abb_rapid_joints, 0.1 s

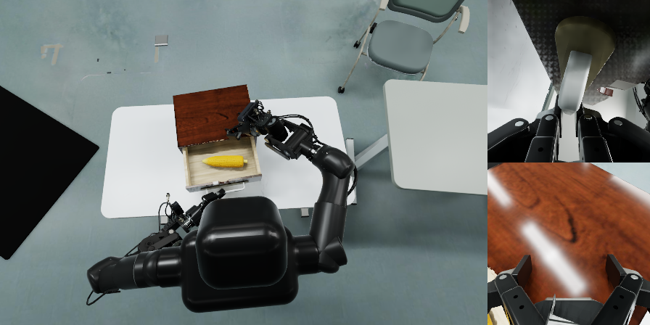R joints 82 -16 0 64 -85 24 4, 534 -11 212, 51 57 -64, 74 -67 0, 87. L joints 7 39 -29 -111 51 3 -23, 252 57 145, 62 -77 -14, 26 2 97, 14. Camera 29 -26 1193, 31 -2 -95, -9 -100 -1
T_ROB_R: MoveAbsJ [82.0,-16.0,0.2,64.4,-85.1,24.5,3.9], vmax, fine, tool0;
T_ROB_R: g_MoveTo 87.3;
T_ROB_L: MoveAbsJ [7.3,38.7,-28.8,-110.7,51.3,2.6,-22.6], vmax, fine, tool0;
T_ROB_L: g_MoveTo 13.8;

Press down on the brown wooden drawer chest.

T_ROB_R: MoveAbsJ [82.0,-15.9,-0.6,65.0,-84.4,23.8,3.1], vmax, fine, tool0;
T_ROB_R: g_MoveTo 87.4;
T_ROB_L: g_MoveTo 0.0;
